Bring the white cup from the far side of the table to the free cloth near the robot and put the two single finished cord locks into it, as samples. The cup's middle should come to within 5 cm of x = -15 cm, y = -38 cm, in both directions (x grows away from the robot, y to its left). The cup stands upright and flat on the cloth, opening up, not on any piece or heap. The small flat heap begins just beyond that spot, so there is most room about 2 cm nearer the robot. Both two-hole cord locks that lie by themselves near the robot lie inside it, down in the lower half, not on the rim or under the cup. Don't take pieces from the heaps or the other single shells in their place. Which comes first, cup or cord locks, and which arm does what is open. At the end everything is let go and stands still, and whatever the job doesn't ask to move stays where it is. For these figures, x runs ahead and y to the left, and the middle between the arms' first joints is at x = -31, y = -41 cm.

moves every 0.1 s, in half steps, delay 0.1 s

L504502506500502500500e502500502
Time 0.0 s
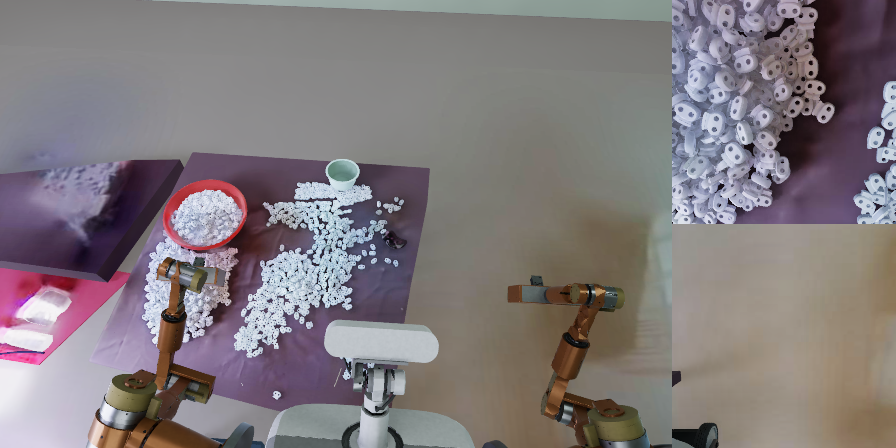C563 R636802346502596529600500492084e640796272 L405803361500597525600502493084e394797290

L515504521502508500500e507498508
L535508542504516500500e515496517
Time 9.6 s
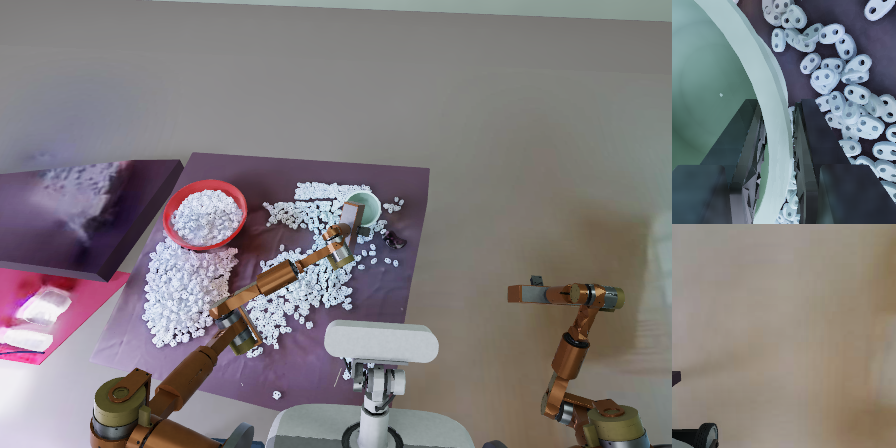C563 R636802346502596529600500492084e640796272 L519807404529582549476556420008e429774326

L484488351491508509500e473522480
L474490357491508511500e475520482
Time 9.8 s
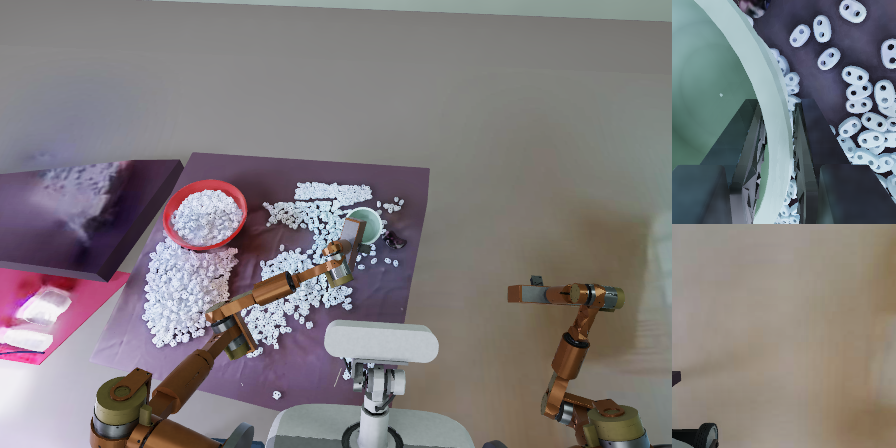C563 R636802346502596529600500492084e640796272 L518806388528585544473551419008e426776324

L467490366491508511500e479518483
L462490378493508511500e481516483
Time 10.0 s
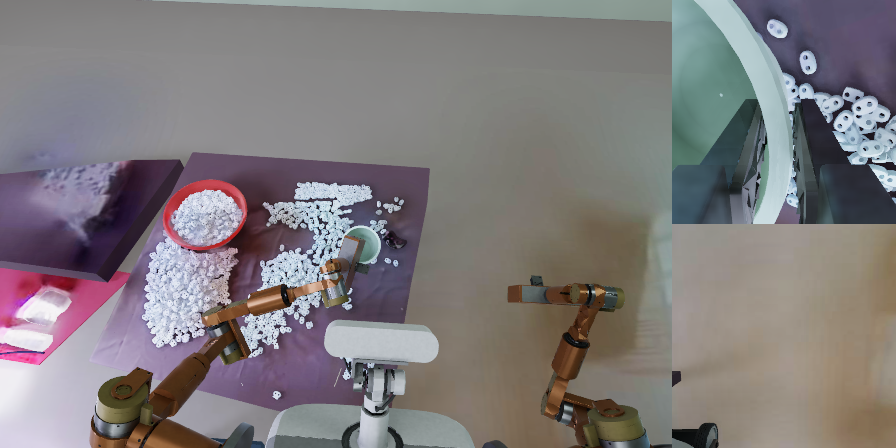C563 R636802346502596529600500492084e640796272 L516805375527587541469548418008e424778322

L461492394495506508500e483514485
L462494410497504508500e485512487
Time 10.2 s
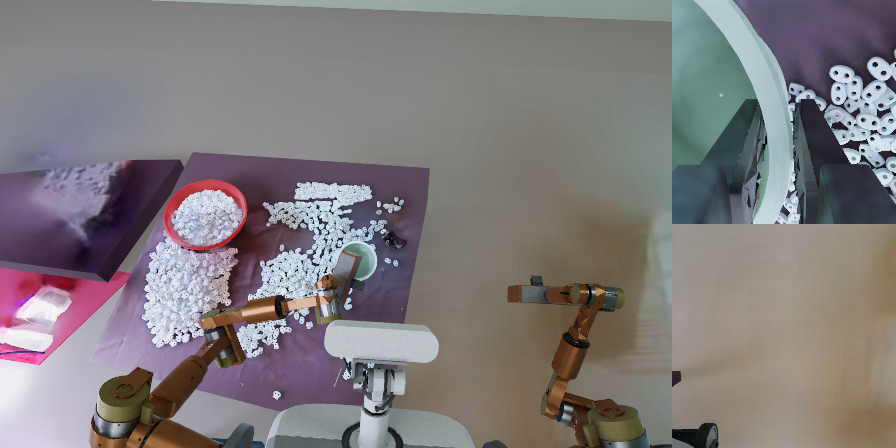C563 R636802346502596529600500492084e640796272 L511803359524590537464544417008e421780320

L465496430497504508500e489510489
L475496452496504504500e491506493
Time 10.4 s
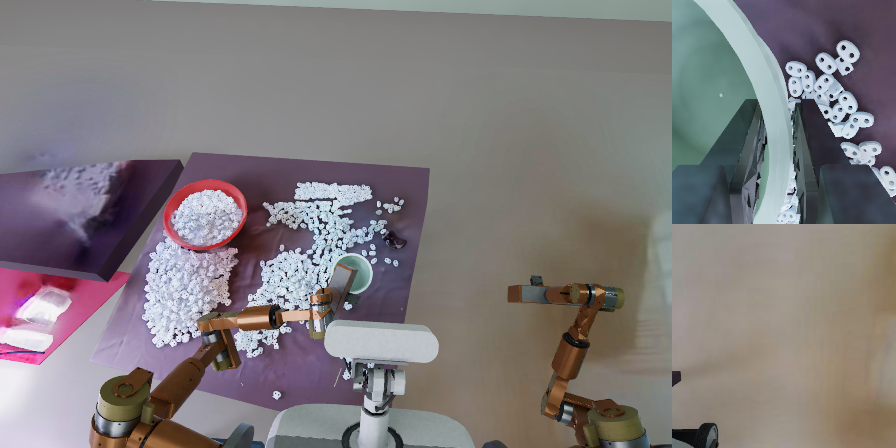C563 R636802346502596529600500492084e640796272 L508803352522591536462542417008e420781319

L486498473e494504496
L495500490e498502498
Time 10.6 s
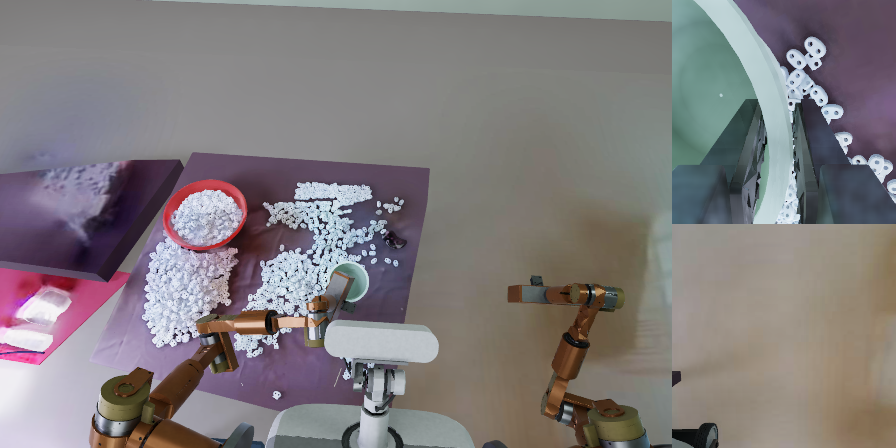C563 R636802346502596529600500492084e640796272 L504802345521592534460540417008e419782318

hold
hold
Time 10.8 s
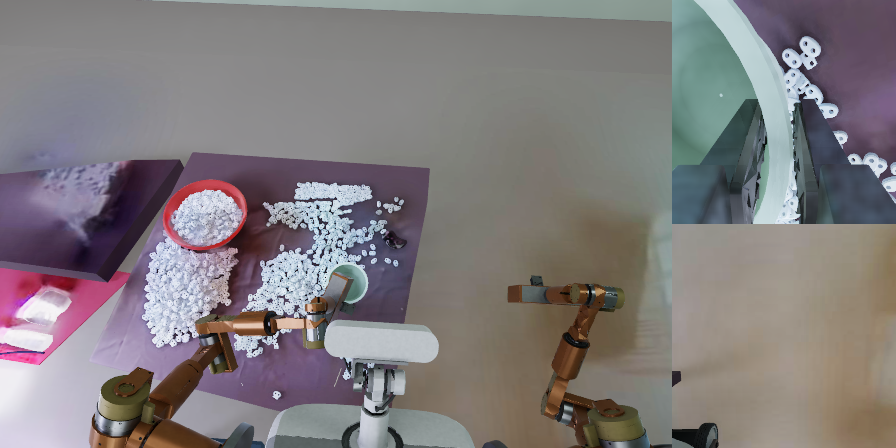C563 R636802346502596529600500492084e640796272 L504802345521592534460540417008e419782318

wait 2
L503506484e504502496
L512524441498502504500e511508485
L518548387495506508500e522516470
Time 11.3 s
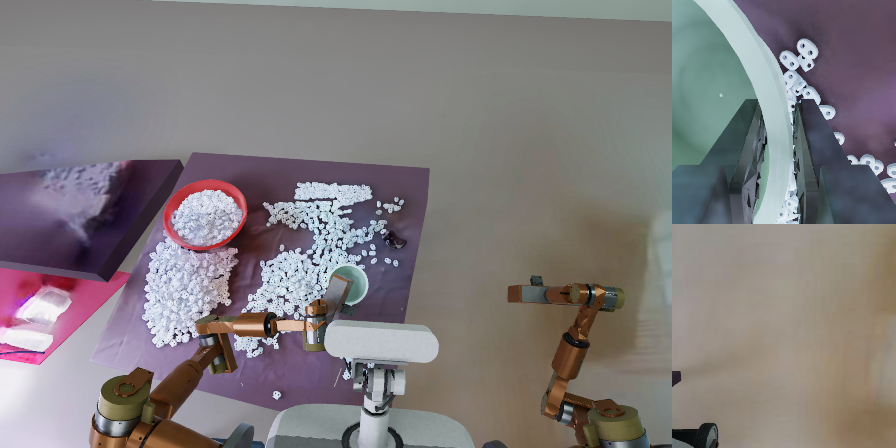C563 R636802346502596529600500492084e640796272 L504803342520592534460540417008e419783317

L520560342495510508500e527524456
L512562313495510508500e531528448
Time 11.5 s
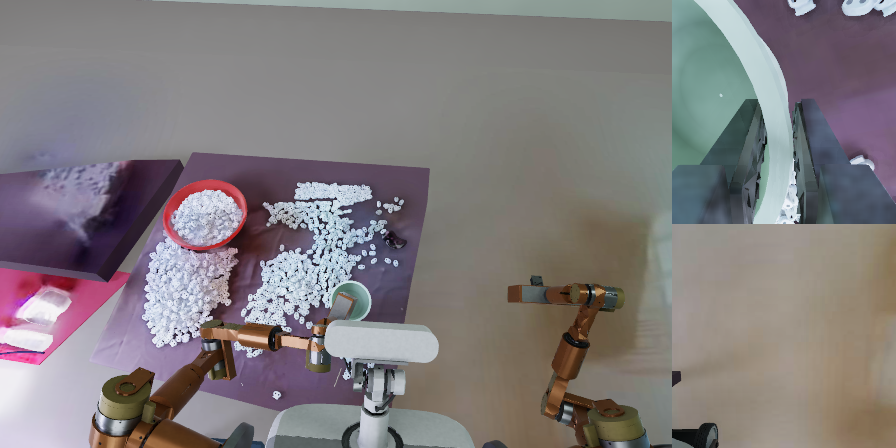C563 R636802346502596529600500492084e640796272 L506809328518593532457537418008e422785314

L501556302492510507500e532528442
L491546306492512505500e530526440
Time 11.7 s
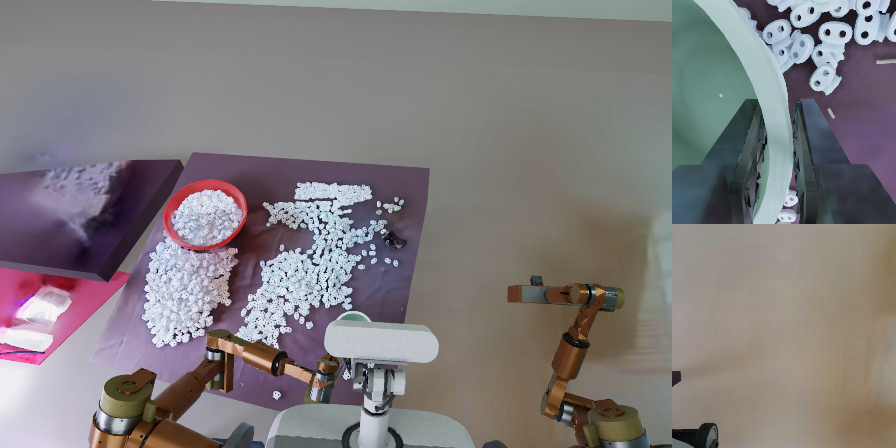C563 R636802346502596529600500492084e640796272 L507816307517594529453534418008e425788308

L483534329492512505500e526522446
L481522367494508502500e521516456
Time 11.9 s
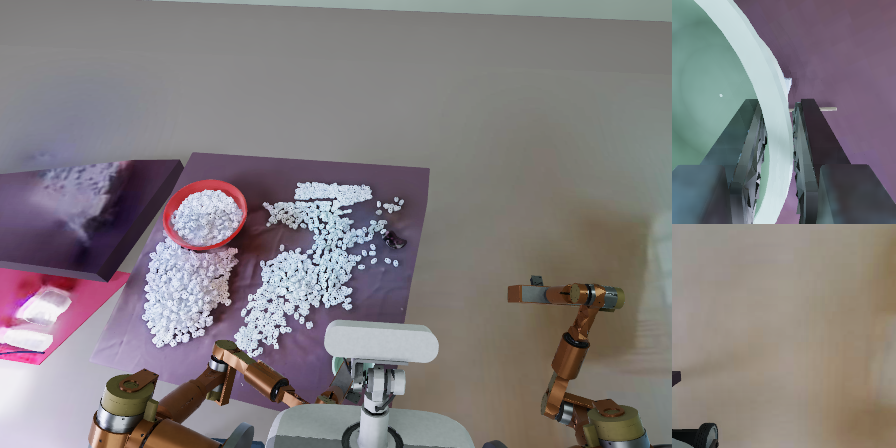C563 R636802346502596529600500492084e640796272 L506821286516595526449530419008e428790302

L487512421e512510473
L494504472e503504490
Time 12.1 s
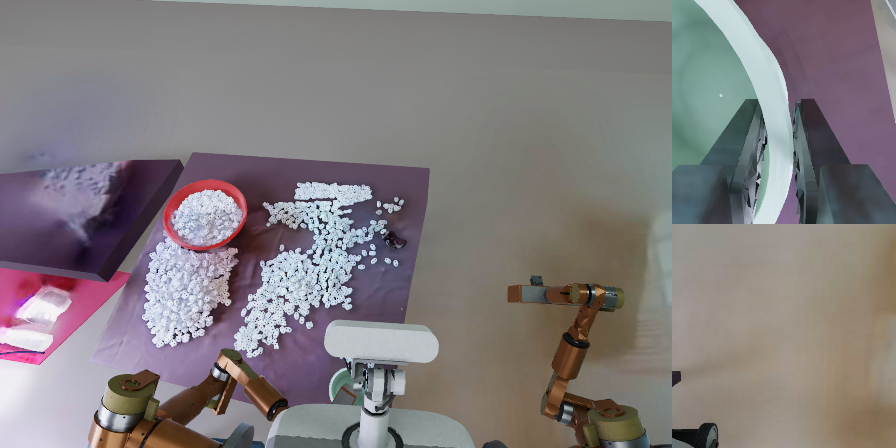C563 R636802346502596529600500492084e640796272 L504823274516596524447528420008e430792298

L500500496
hold
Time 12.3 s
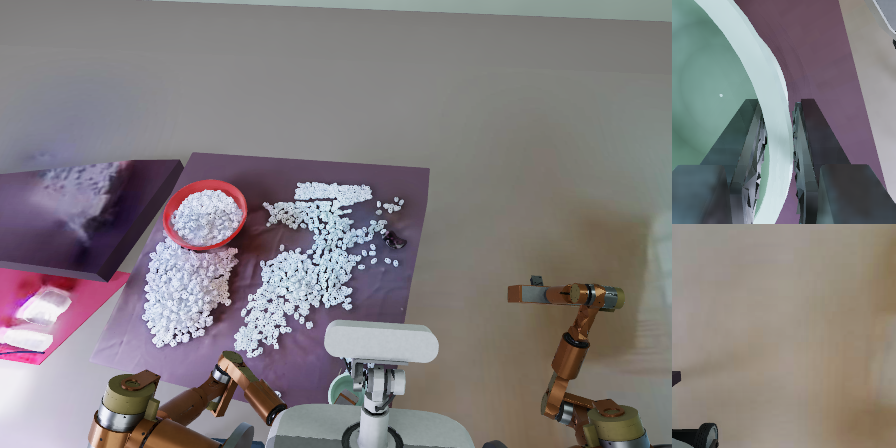C563 R636802346502596529600500492084e640796272 L503823272516596523447528420008e430792297

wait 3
L500510498498502498500e490502499
L500526498496500496500e472508496
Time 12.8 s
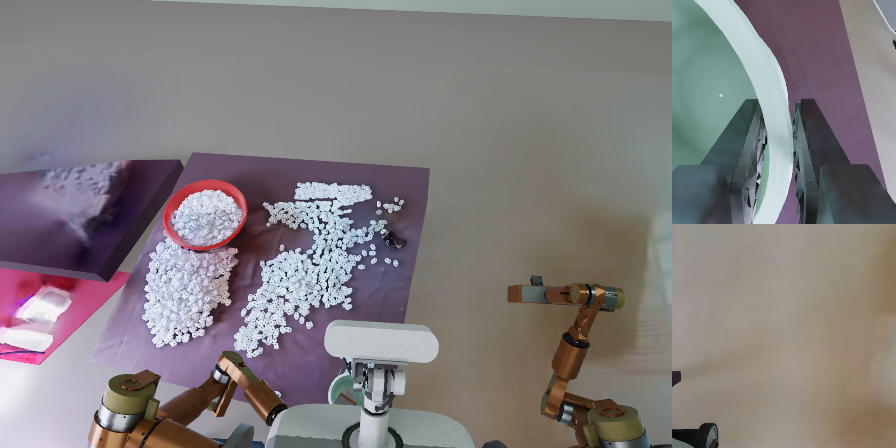C563 R636802346502596529600500492084e640796272 L504823272517596523447529420008e430792297

L500530498e472508494
L500516498e486504497
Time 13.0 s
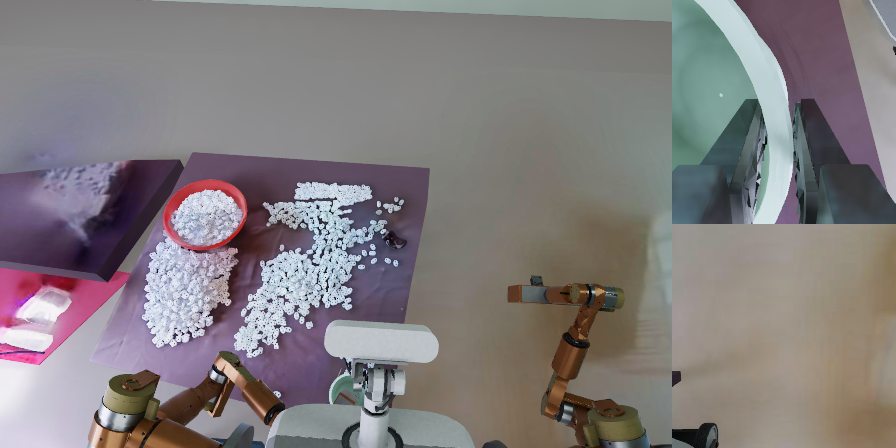C563 R636802346502596529600500492084e640796272 L504826272518596522448528420008e428793296

hold
hold
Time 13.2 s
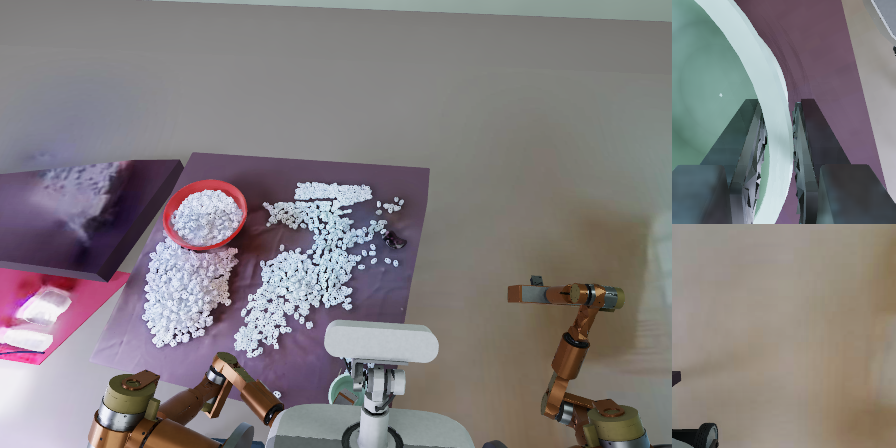C563 R636802346502596529600500492084e640796272 L504827272518596522448528419008e426793296

hold
hold
L498488498500500498529
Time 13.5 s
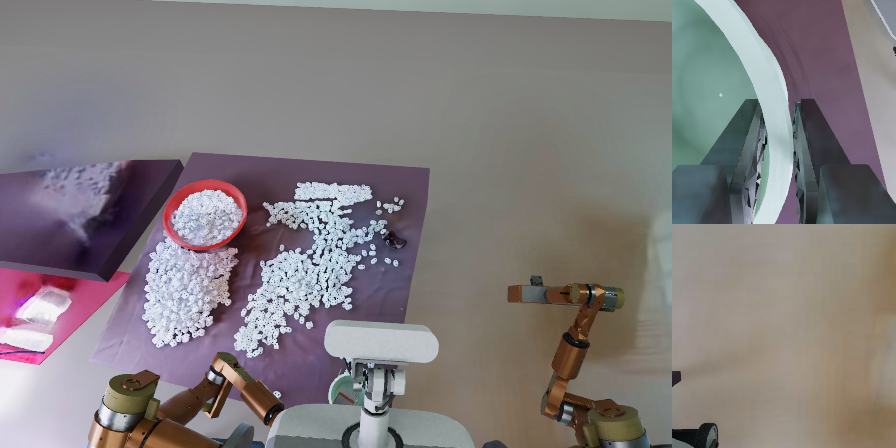C563 R636802346502596529600500492084e640796272 L504827272518596522448528419008e426793296

L496478496500500498529
L494474494500500500511
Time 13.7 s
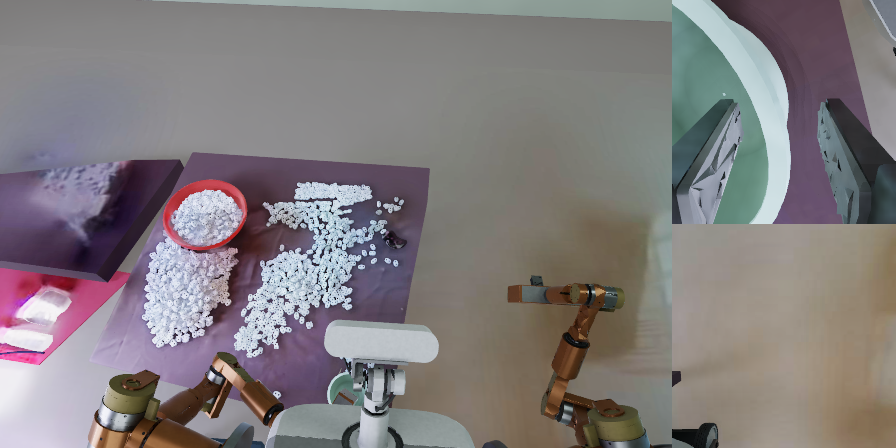C563 R636802346502596529600500492084e640796272 L504826272518596522448529419025e426793296

L496476494e506508476
L496478502e502508476
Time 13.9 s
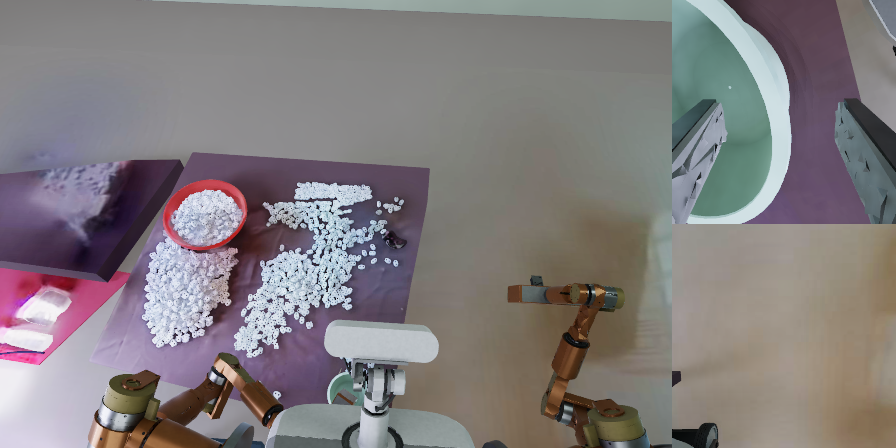C563 R636802346502596529600500492084e640796272 L503823271518596522448529420037e427793295

L495478508
L497476512
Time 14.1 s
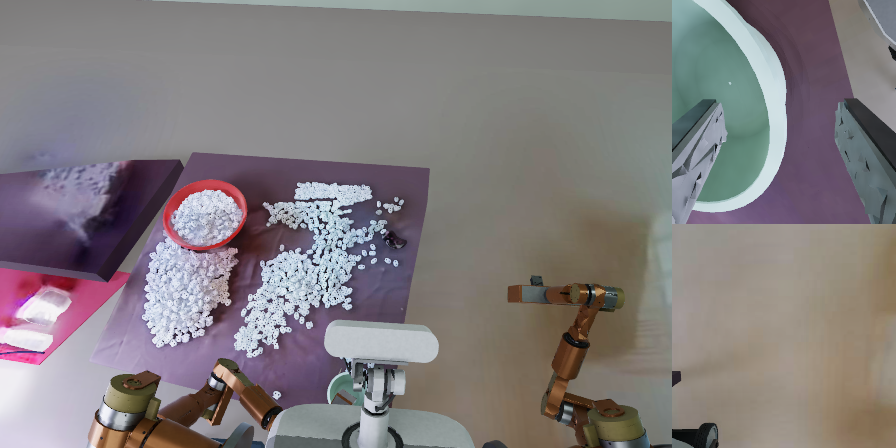C563 R636802346502596529600500492084e640796272 L502821271518596522448528419037e428794292

L497476512
L497476512e503504486
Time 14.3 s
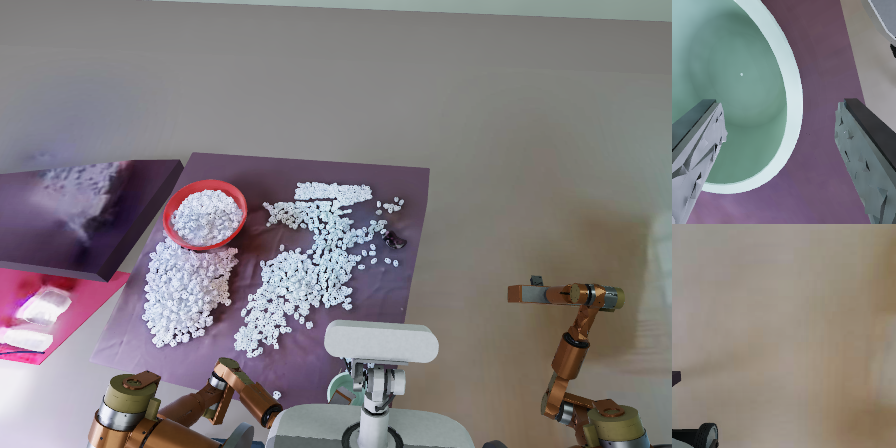C563 R636802346502596529600500492084e640796272 L502818272518596522448528419037e428794293

L497476512e503506480
L495476510
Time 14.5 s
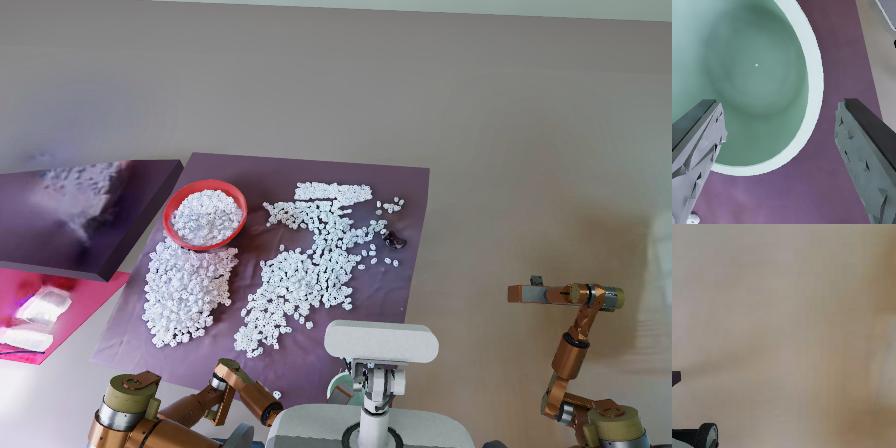C563 R636802346502596529600500492084e640796272 L502815275518596523448529420037e429794292

L495476512
L498486506
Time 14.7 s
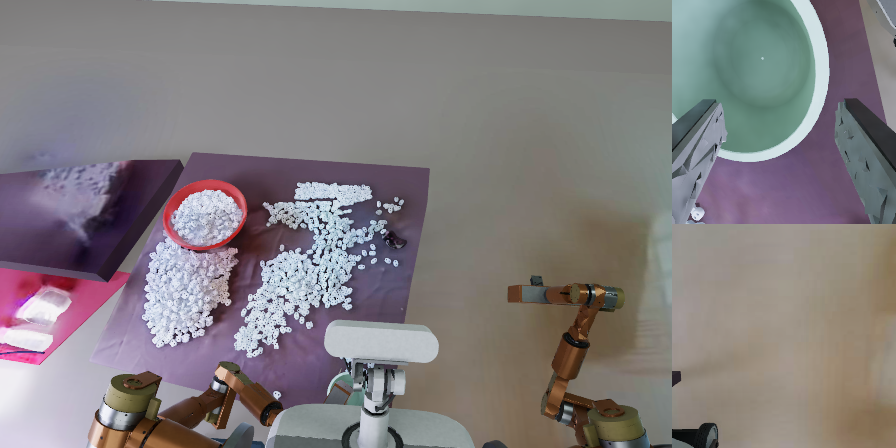C563 R636802346502596529600500492084e640796272 L501812276518596522448529420037e429795290

hold
hold
